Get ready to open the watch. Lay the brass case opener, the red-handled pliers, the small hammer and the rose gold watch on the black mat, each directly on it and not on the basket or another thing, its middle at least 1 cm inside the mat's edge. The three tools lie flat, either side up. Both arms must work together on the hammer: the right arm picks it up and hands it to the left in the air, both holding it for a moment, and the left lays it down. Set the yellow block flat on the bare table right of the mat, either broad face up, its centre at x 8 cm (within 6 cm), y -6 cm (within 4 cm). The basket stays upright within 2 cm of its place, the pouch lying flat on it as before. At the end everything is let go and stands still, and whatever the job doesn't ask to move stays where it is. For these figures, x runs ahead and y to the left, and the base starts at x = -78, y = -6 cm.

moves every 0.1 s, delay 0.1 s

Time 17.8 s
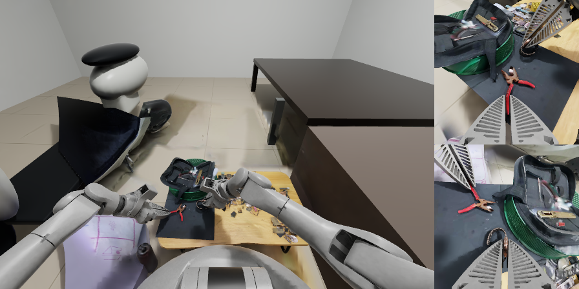C536 R487677381455582536525473593008e568598279 L447679367544581539563503422007e395580256 E500536

R500500500500500500520 L500500500500500500515
R500499500500500500515 L501500500500500500513
hold
hold
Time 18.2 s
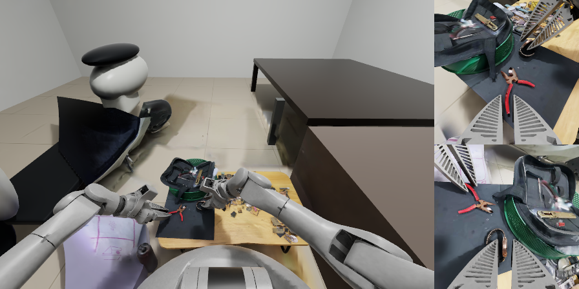C536 R486677381455582536525473593026e568598279 L447679367544581538563503422021e395580255 E500536

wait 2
R500484496 L500486501501500498500
R499468492 L500473501503500496500
R521469499498505501500 L502462497503500495500
R542476508496510502500 L504457494504501494500
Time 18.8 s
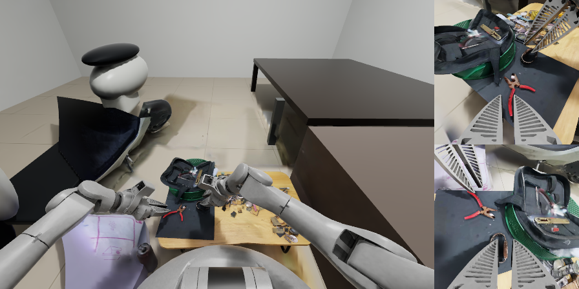C536 R488667380454581536527473593026e571598279 L447669369547578542563504423021e394579252 E500536

R553490511494512503500 L508457501503497494500
R554500513494512504500 L513460507501494494500
R556504514494512504520 L522474521499487494508
R556504513495512504520 L528486532497481495508
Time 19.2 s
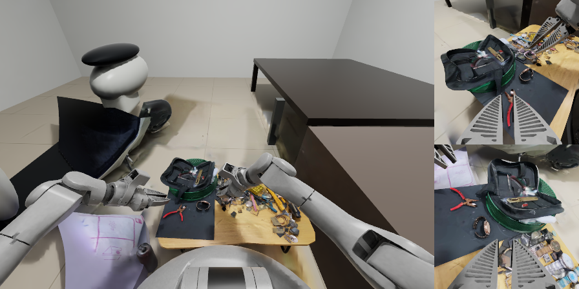C536 R510663387457582538544482588036e578597278 L450654373547574549572501430024e396581251 E500536

R555503514495512505528 L535492537496480494500
R554504514495511505520 L535494540497480494500
R555503515496511505528 L534496541497479495500
R554502515497511506521 L535497539496479494500
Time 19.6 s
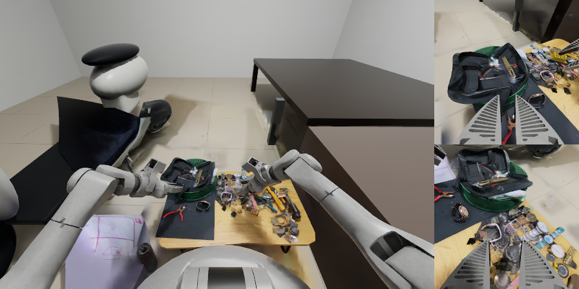C536 R533664394458581541560491580073e584596278 L461654388534574558589494455028e412593261 E500536

R551502514497511506510 L534497535497481493500
R549502513497510505500 L533498532498483493500
R538501510498508504500 L526499524498487494500
R528498510499506503500 L522499518499491495500
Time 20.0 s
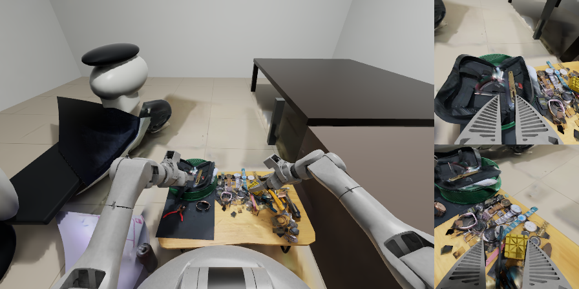C536 R553665399458580544571498571082e587594279 L472654401525574562597485479028e433600270 E500536

R513497506500503502500 L511499510499495498500
R504495504 L505498504
R500496503
R500496502
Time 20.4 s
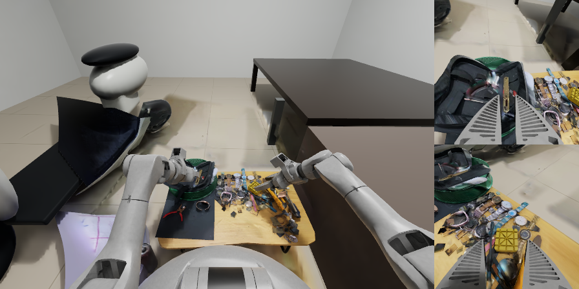C536 R556665400459579545573499569082e588594279 L475654403524574563597484483028e440600273 E500536

R500496502
R499496502
R499497502
R500498502
R500498501
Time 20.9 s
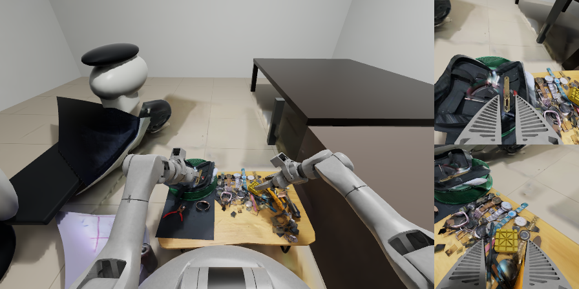C536 R556665400458579545573499569082e588593280 L475654403523574563597484483028e440600273 E500536

hold
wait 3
R493505508500501500500 L502504511
R486509515500503501500 L504508520
R487505513 L504503517
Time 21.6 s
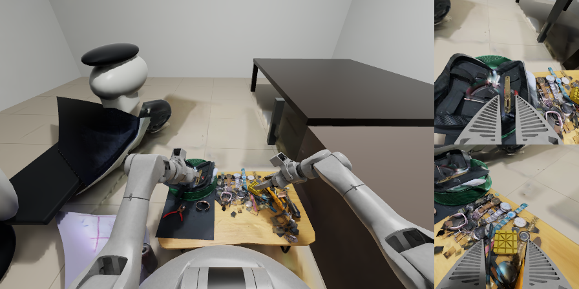C536 R554666403458579545574501567082e586593281 L475657407523575562597483484028e440599275 E500536

R492508508 L505506511
R496513507 L506511508
R496514506500501499500 L506511507
R498508504 L504505505
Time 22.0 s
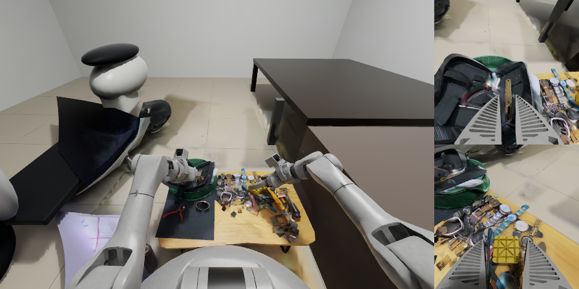C536 R551670405459579546575501566082e582593284 L476661410523575562597483484028e441598278 E500536

R498507502 L504504503
R500508501 L504505502
R500508501 L504505501
R500506501 L503504500
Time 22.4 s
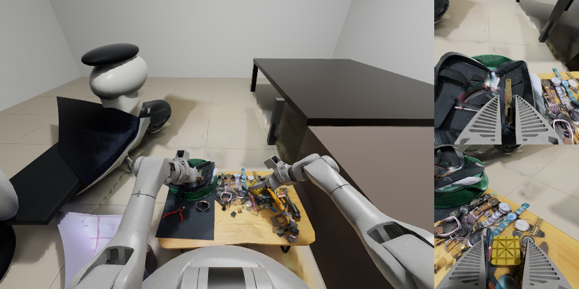C536 R551673406459579546575501566082e581593284 L476663411523574563597483484028e441598278 E500536

R500505501 L503504499
R500505501 L503505499
R500505501 L503505499
R500504501 L503504499
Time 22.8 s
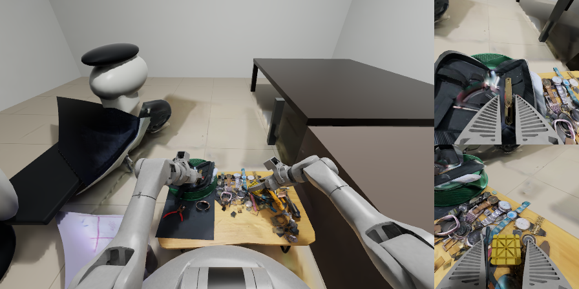C536 R551675406459579546575501566082e580593284 L477664410523574563597483484028e441598278 E500536

R500504501 L503503499
R500504501 L503503500
R500503501 L503503500
R501502501501500499460 L503501500501501500471
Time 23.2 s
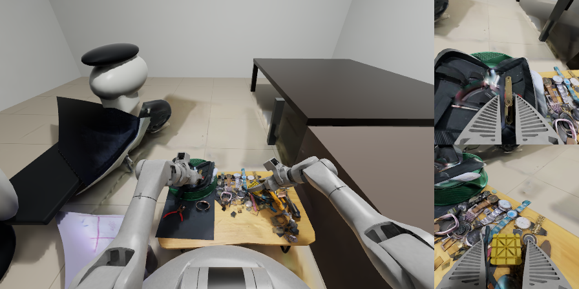C536 R551676406459579546575501566082e580593284 L477665410523574563597483484028e441599277 E500536

R501501501501499499460 L503500500501501500471
R500502500500499499460 L502500499501500500485
R501502499500500499460 L502500499501500500485
R501502499500500499460 L502500499500500500485
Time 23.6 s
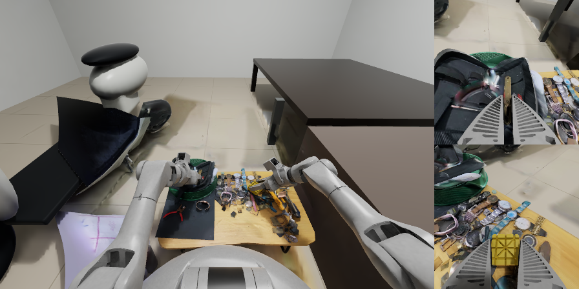C536 R551675406459578546575500566056e580593285 L477665411523574563597484484015e441599277 E500536

R501503498500500499460 L502500499
R501502498 L502500499
hold
hold
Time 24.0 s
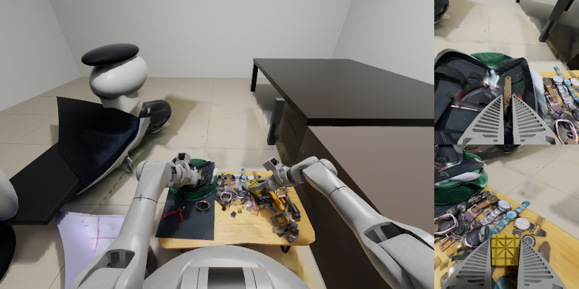C536 R551675406459578547575500566056e580593284 L477665410523574563597484484015e442599277 E500536

hold
hold
hold
R500490500 L500488500
R500478500 L500476500
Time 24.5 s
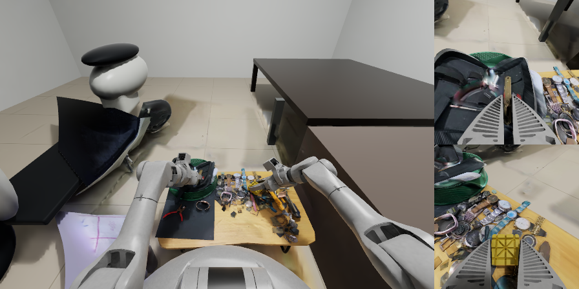C536 R551675406460579546575500566056e580594283 L478665409523575562597484484015e441599277 E500536

R494467491 L500462494502506501490
R489464482 L500455485502512501490
R481479467500499501490 L498473471501519503490
R476492457500498501490 L496491462502524504490
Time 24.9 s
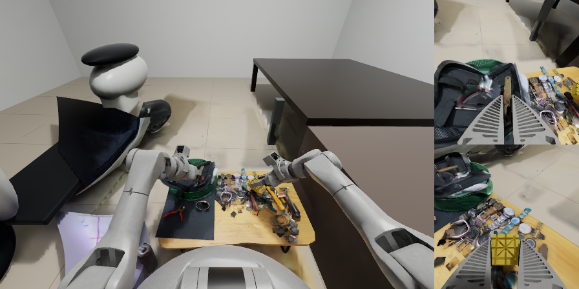C536 R547663399460579547575499566056e583596277 L481651402533574559593485467015e431596276 E500536

R474500452 L492502458502525505490
R474500453500498501490 L492502459503525505490
R474500453 L494501458504525504490
R475499454500498501490 L495502458504526504490
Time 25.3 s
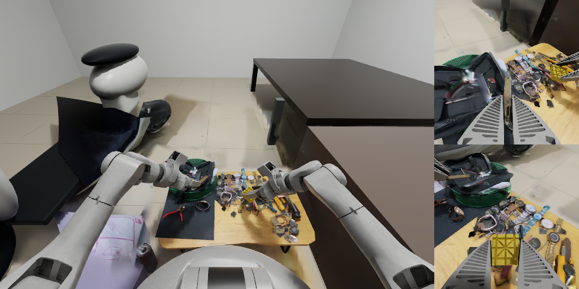C536 R536662380458579546573499568056e584602262 L480651384548575546576491435015e410588271 E500536

R474499454 L497503457504527504490
R474499455 L497502458504526503490
R474501454499499500490 L498515463504526502490
R473504453499498500490 L499528469504526502490
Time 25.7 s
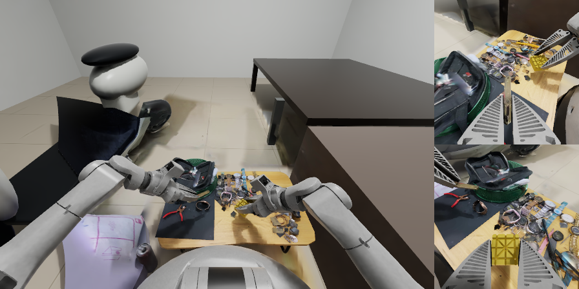C536 R526663362458579545572499569056e583605248 L481655366560575528546497411015e398579268 E500536

R481516469 L495540486504520502490
R488528481 L496544501504515500490
R494526493 L499536505503508499490
R496520498 L501524506502503499490
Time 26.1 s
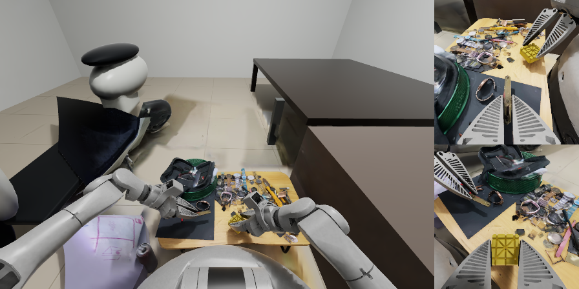C536 R521672352457579544572500570056e580606239 L480673362564575517525500403015e399578271 E500536

R497513502 L501516504e505500509
R497509502 L501511504e502498508
R498505502 L499504506
R498503502 L500502504
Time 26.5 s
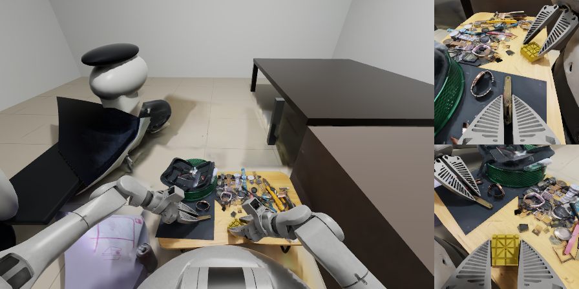C536 R521677352457579544572500570056e579606237 L480680362564575516524500403015e401579274 E500536

R498500502 L501499503
R498498502 L501498503
R498498502 L501498502
R498498502 L501498502
